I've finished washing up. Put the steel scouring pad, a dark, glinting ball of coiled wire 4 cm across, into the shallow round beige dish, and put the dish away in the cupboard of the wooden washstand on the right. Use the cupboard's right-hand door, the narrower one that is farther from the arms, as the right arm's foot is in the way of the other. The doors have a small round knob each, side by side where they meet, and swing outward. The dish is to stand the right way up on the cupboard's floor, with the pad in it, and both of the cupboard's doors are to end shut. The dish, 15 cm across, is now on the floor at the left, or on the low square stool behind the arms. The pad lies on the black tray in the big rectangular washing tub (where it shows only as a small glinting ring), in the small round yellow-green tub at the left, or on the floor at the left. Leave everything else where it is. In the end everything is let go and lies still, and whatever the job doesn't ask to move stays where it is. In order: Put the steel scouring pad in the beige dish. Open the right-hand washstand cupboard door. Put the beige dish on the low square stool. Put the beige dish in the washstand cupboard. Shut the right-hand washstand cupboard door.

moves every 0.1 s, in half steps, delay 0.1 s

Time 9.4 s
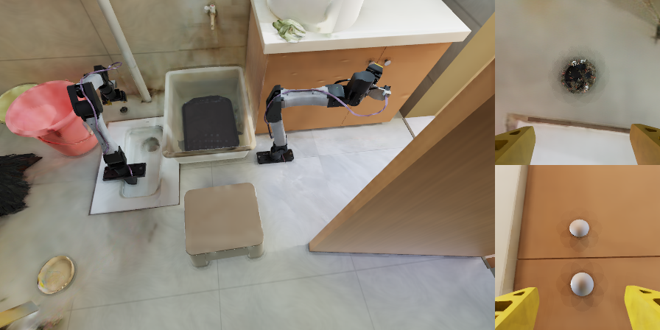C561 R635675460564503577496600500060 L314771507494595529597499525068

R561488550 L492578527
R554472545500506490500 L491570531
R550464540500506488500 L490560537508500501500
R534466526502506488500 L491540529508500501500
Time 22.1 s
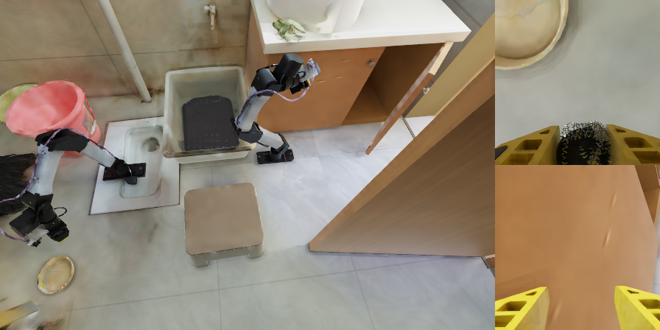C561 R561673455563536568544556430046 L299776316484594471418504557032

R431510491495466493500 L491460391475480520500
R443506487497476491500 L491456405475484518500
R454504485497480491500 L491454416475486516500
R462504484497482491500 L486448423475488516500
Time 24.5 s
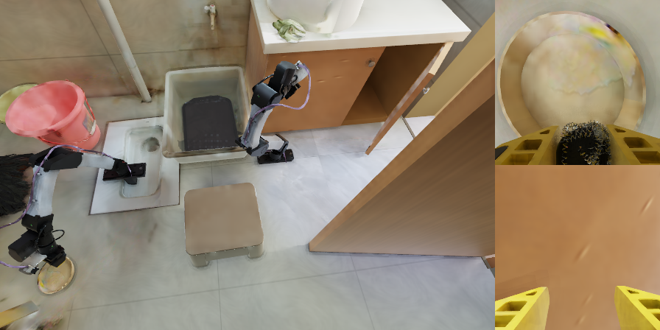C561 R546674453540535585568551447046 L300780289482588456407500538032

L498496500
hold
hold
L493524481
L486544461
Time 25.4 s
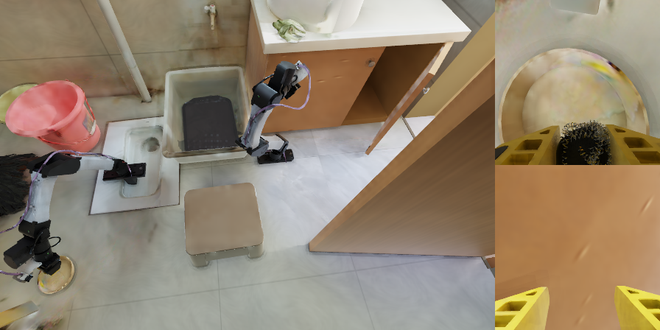C561 R546674453540535585568551447046 L298781281480586452407500538031

L495570491
L497552493504500499515
L498542498504500499515
L500538500504500499510
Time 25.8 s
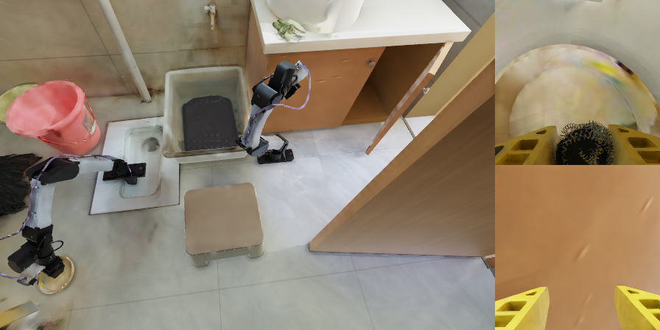C561 R546674453540535585568551447046 L297787279481586453407500538036

L501538504
L501540506507500497500
L503542509509500497500
L504518513509500497500
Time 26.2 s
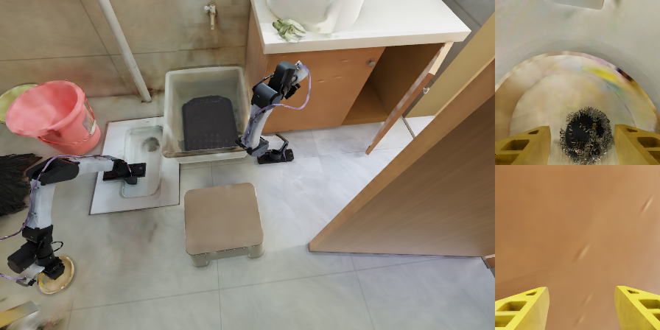C561 R546674453540535585568551447046 L297787278480586452407500538045

L506488515507500497500
L513442534
L522410554
L538408544497490508500
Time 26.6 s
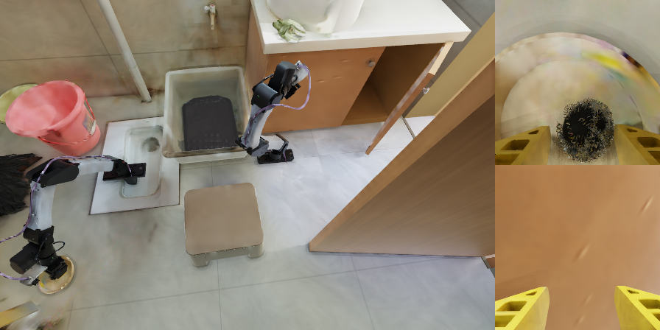C561 R546674453540535585568551447046 L297789281481588456407499538045

L551428526493480517500
L560464507494472523500
L562492502496468526500
L553492500496470526500
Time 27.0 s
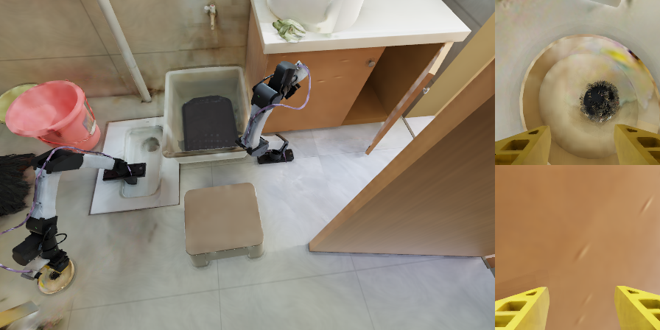C561 R546674453540535585568551447046 L305780283480585451404493528045

L537474496490474525500
L526458490486480524500
L514456490485486518500
L511462494488490514500
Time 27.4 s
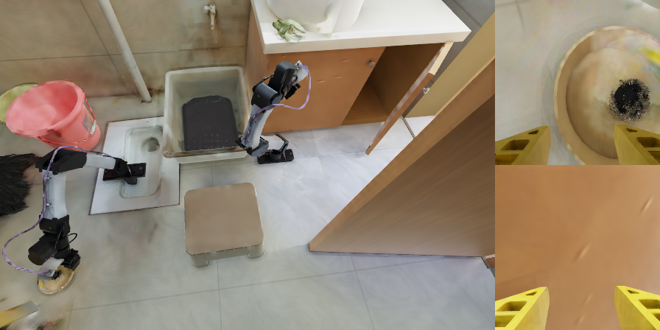C561 R546674453540535585568551447046 L313781283478583448402483514045

L510470498490490513500
L514474502492490511500
L520474501492488511500
L520470499492490511500
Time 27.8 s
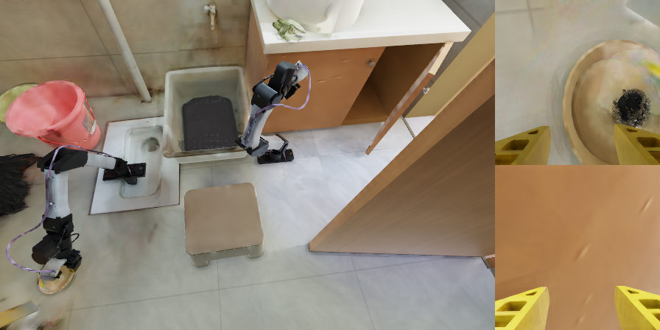C561 R546674453540535585568551447046 L314781282477580445403478509045

L518470499490490511500
L512470502491494509500
L503472505493496505500
L499472504493498503500
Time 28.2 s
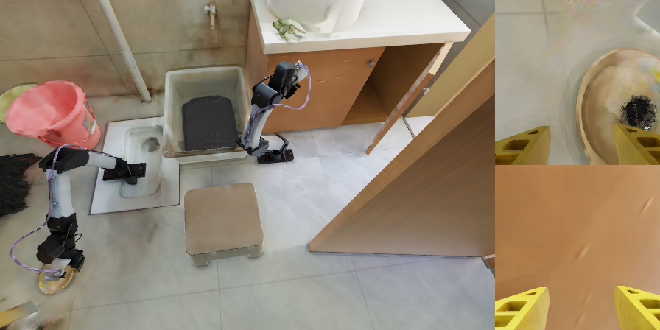C561 R546674453540535585568551447046 L317780281477579443403475505045

L499472504493500503500
L499472504494500501500
L499474504494500501500
L499478504
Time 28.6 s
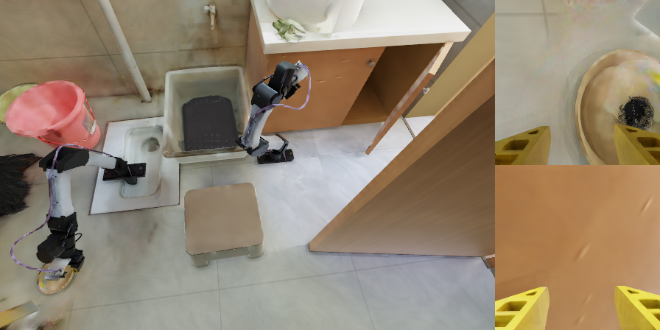C561 R546674453540535585568551447046 L317779281476578442404474504045

L499488504
hold
L499506504
L500506502
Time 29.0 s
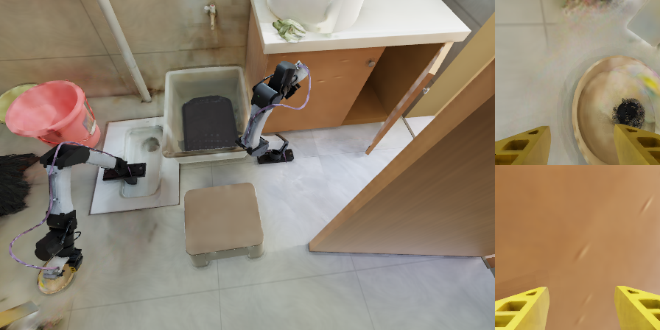C561 R546674453540535585568551447046 L317776281476576440404473505045

L502504500
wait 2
L494524485
L491540470
L488554462
L491550464
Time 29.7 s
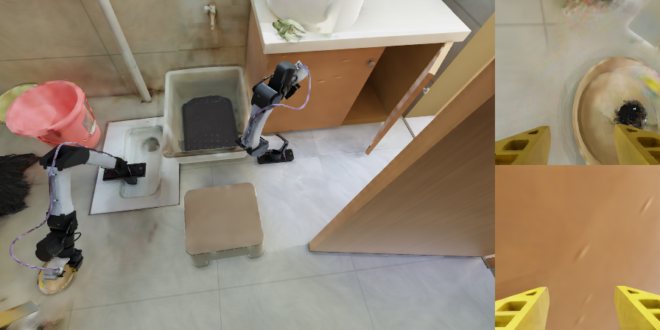C561 R546674453540535585568551447046 L317779280476576440404473505045

L492542472
L490530476
L490530476
L489534478
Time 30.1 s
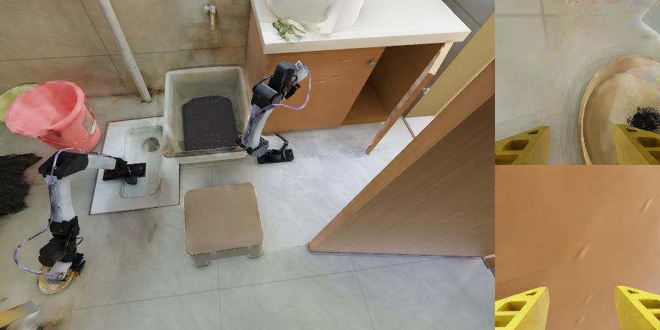C561 R546674453540535585568551447046 L317784278476577441404473504045

L491532482
L493530483
L493528483
L495530483
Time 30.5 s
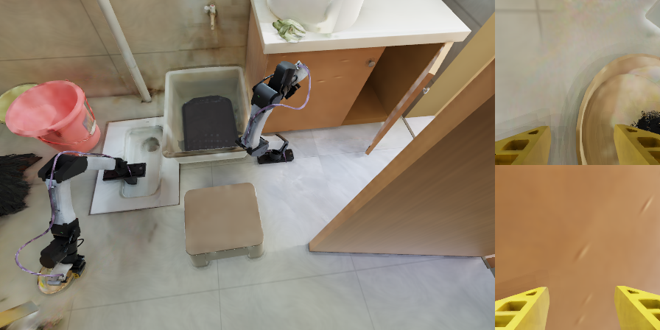C561 R546674453540535585568551447046 L315787277475577441404473505045

L494532485
L494524487
L494518487
L496514489
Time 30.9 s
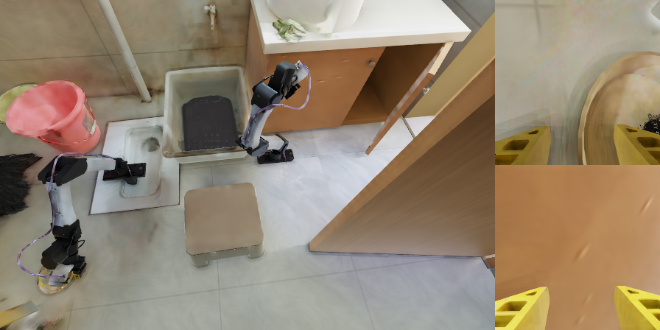C561 R546674453540535585568551447046 L315790276475576441404472505045

L498514490
L498516490
L498516490
L497514491
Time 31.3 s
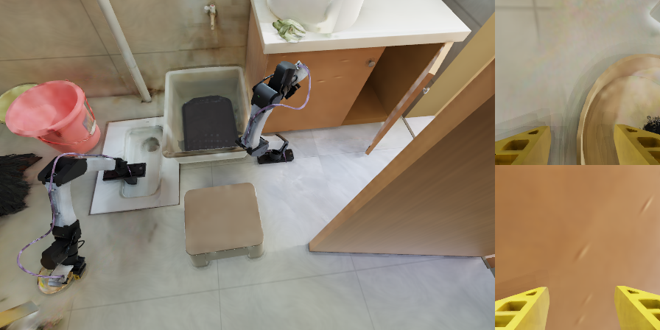C561 R546674453540535585568551447046 L315790276475576440404472505045

L499510496
hold
hold
hold
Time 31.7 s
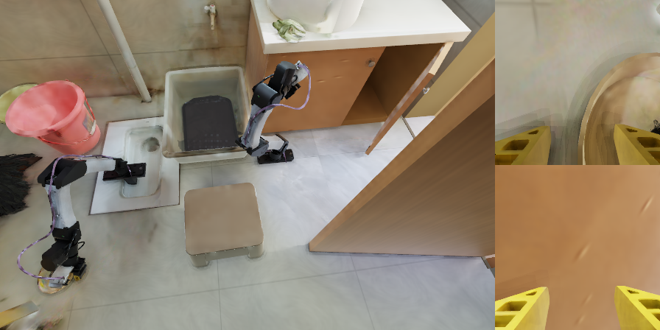C561 R546674453540535585568551447046 L314792275476577441404473505045

hold
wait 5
L500500500500500500493
L500500502500500500493
L500500502500500500486
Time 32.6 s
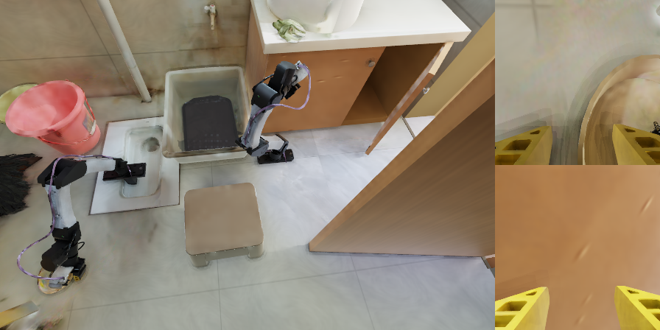C561 R546674453540535585568551447046 L314792275476577440404473505041

L500500502500500500486
L500500502500500500486
L500500502500500500486
L500500502500500500486
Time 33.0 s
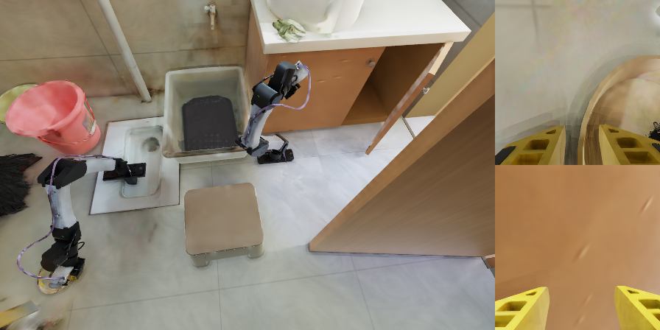C561 R546674453540535585568551447046 L314792275476577440404473505024

L500500502500500500489
L500500502500500500492
L500502502502500500494
L502502502502500500494
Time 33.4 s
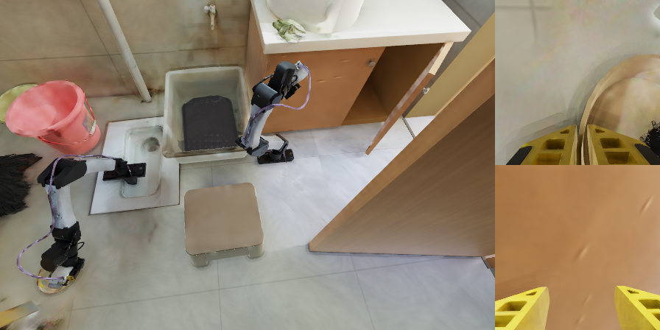C561 R546674453540535585568551447046 L314791275475576440404473505007

L502502502502500500495
L502502502502500500495
L501472506
L499444508502502500493
L492414527502510500493
L483386544500516500494
